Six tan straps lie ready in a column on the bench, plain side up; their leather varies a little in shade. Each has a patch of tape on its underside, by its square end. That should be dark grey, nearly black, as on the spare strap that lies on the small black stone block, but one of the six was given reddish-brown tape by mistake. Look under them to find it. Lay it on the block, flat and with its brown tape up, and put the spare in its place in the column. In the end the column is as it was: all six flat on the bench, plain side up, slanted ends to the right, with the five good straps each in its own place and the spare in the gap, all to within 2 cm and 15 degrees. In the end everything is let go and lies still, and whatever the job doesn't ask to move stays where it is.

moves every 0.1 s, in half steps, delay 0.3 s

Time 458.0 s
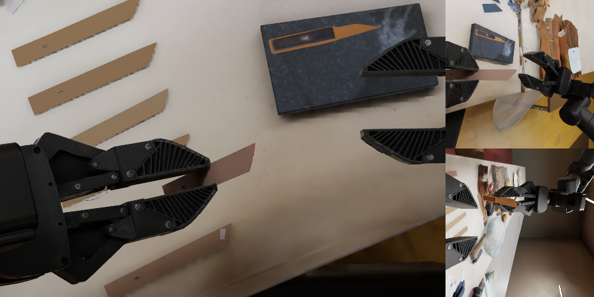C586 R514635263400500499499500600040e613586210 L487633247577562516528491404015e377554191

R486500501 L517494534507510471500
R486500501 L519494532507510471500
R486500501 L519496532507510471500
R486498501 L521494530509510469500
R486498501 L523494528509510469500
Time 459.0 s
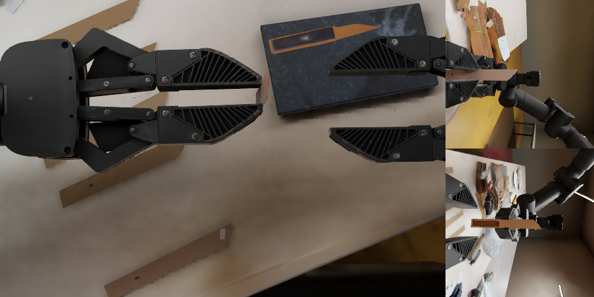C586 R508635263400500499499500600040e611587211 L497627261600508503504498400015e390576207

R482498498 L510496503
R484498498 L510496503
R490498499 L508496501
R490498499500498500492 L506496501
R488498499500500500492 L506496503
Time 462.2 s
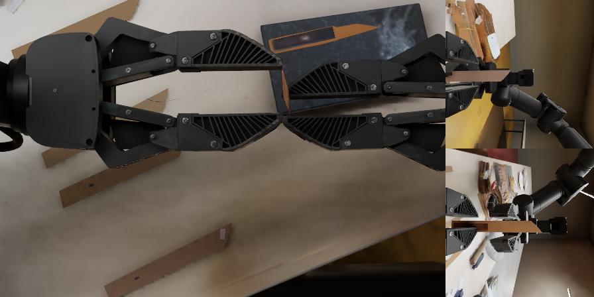C586 R502637262400509498498500600015e611585213 L499627262600499501501500400035e395581209

R527506511505496464500 L479502492462500498500
R527510511506496462500 L477502492462500498500
R525510512507496465500 L477504492464500501500
R525514512507496465500 L477502492464502501500e486490483
R525516512506496462500 L475502492462502498500e488492483
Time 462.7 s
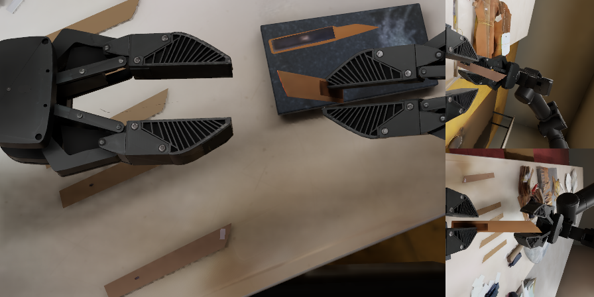C586 R510641264410543495493498600015e620570214 L492628261600500502502470405040e390577206

R523518512506496462500 L472500495464498499500
R521518512505494464500e488492519 L473504493464498501500
R515522509505494464500e482498524 L473502493464500499500
R511522511505496464500 L475504492462500498500
R511524507505494464500 L473506493462500500500
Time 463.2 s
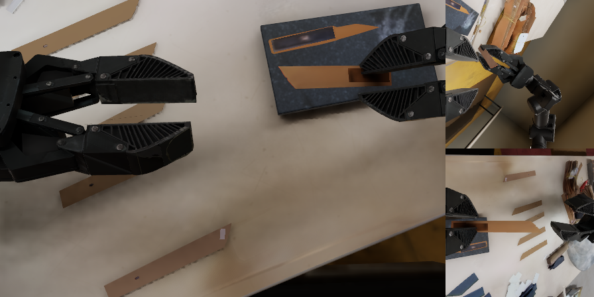C586 R518647267431572495489496599015e620562218 L485630259600500502502439421040e387574202

R511524507505494464500 L471506493464500501500
R509528507504494462500 L470506495464500501500
R507528507504494462500 L472506495462500500500
R506530505503494464500 L474506498464500501500
R506532505503494464500 L474506496464500501500
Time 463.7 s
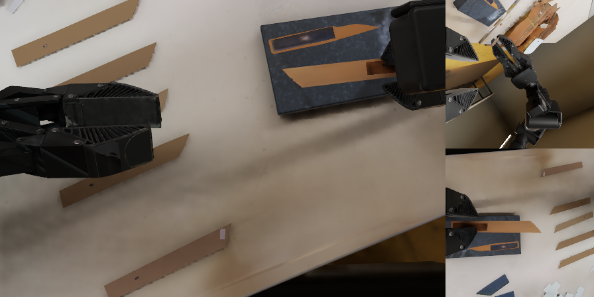C586 R523654270457590497485497599015e614561226 L479631257600499502501417444040e385571202

R504532502506494462500 L476506496462500500500e502504500
R502532502506494462500 L480504496462500500500e504506502
R498530500502496478500 L482502500464498501500
R496528500501498494500 L484504498464500501500
R502522500 L492502501480500500500
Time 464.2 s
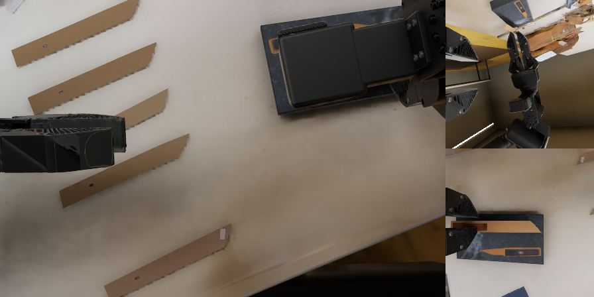C586 R526663271494600499480499598015e596561240 L471632254600500501500402481040e385570203

R501516494
R500508496500500500514
R500504498500500500514
R500502498500500500511
hold
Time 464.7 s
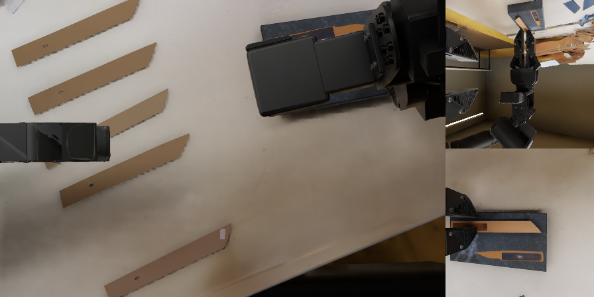C586 R526667272500600500479500598015e589563243 L469633254600500502500400500040e386570204

hold
hold
hold
hold
R500488498
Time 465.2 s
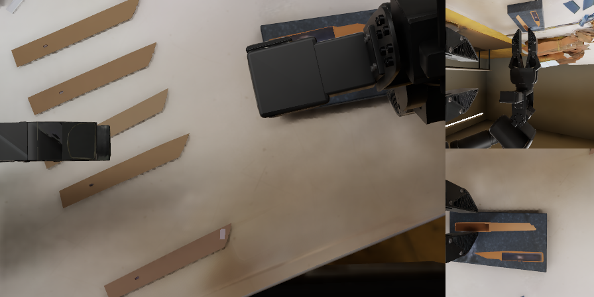C586 R526668272500600500479500598028e589563243 L469633254600500502500400500040e386570205

R500474498
R476466520
R456466538
R459474534
R467488529
R469498525
R470500523
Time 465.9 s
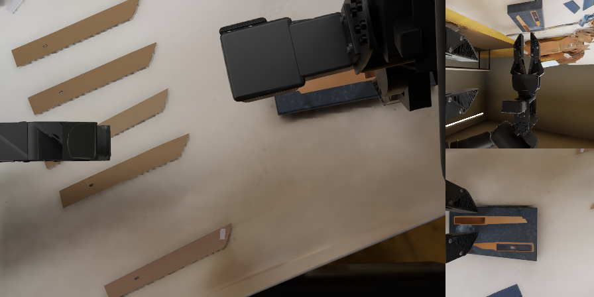C586 R521663274500600500479500598028e585561245 L469633254600500502500400500040e386570205

R476498520
R480498516
R489498511
R493504505
R498508504
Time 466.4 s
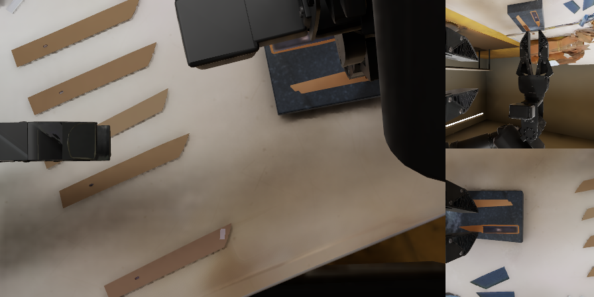C586 R515663279500600500479500598028e578561246 L469633254600500502500400500040e386570205

R498510502
R500510502
R500512500
R500512500
R498508500
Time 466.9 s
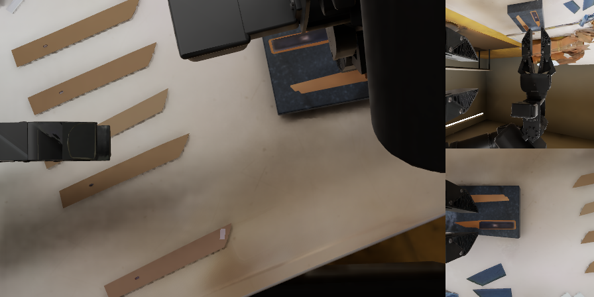C586 R513664280500600500479500598028e577561247 L469633254600500502500400500040e386570205

Re500512496
Re500510496
hold
hold
hold
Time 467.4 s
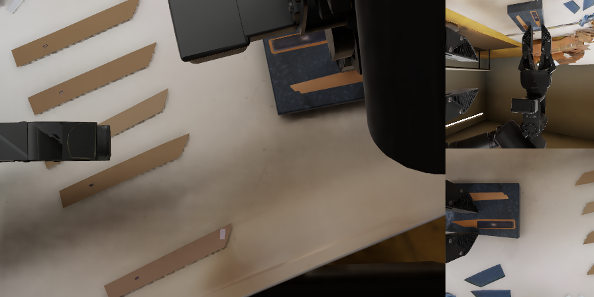C586 R514666281500600501479499598028e576563246 L469633254600500502500400500040e386570205

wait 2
R500504500
R502510498
R502514496
R502514498
R502514498
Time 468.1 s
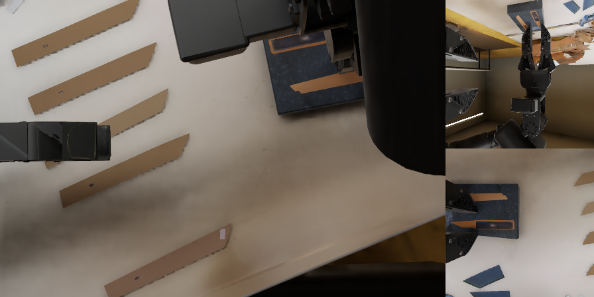C586 R513666280500600500479500598028e576564246 L469633254600500502500400500040e386570205

R502510498
R500506498
hold
hold
hold
